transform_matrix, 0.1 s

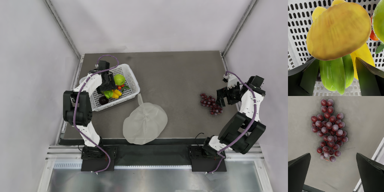R 274 -419 132, 56 24 -79, 39 -92 -1, 86. L 381 285 74, 36 14 -92, 30 -95 -3, 67. Camera -163 18 963, 49 3 -87, 0 -100 -3
right matrix: 0.731 0.393 0.558 0.274 0.308 -0.920 0.244 -0.419 0.609 -0.007 -0.793 0.132; gripper: 0.086
left matrix: 0.881 0.304 0.364 0.381 0.270 -0.952 0.142 0.285 0.390 -0.027 -0.921 0.074; gripper: 0.067

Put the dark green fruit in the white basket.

right matrix: 0.731 0.394 0.558 0.274 0.308 -0.919 0.245 -0.419 0.609 -0.008 -0.793 0.132
left matrix: 0.858 0.322 0.400 0.392 0.286 -0.947 0.148 0.287 0.426 -0.012 -0.905 0.079; gripper: 0.069
